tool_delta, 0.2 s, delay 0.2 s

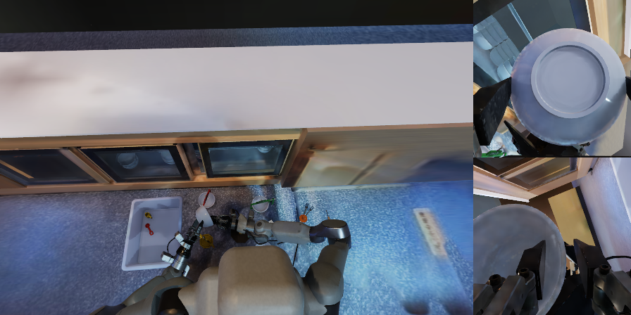R -143 1169 301, -99 -5 17, -10 95 -31, 27. L -167 1116 290, 44 -26 86, 34 -84 -42, 90. Camera 1508, 1 87 50, 100 -1 0

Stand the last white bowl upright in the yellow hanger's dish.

R500499501500500501473 L500499499500500500460
